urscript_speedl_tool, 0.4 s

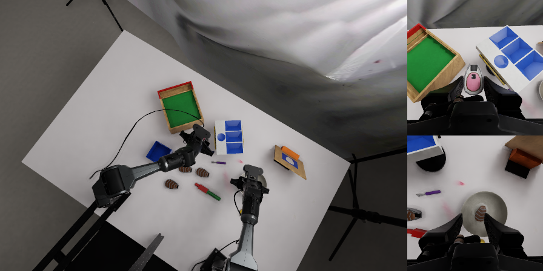R 204 1083 -3, 10 97 22, 96 -4 -28, 46. L -4 1041 193, 28 82 50, 82 6 -56, 41. Camera 1187, 0 98 19, 100 0 0

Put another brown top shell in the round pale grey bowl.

speedl(in_tool([0.013, -0.235, 0.012, 0.24, -0.20, -1.77]), a=5) # right
rq_move(136) # right
speedl(in_tool([0.165, 0.126, 0.017, -0.63, -0.10, 0.81]), a=5) # left
rq_move(254) # left
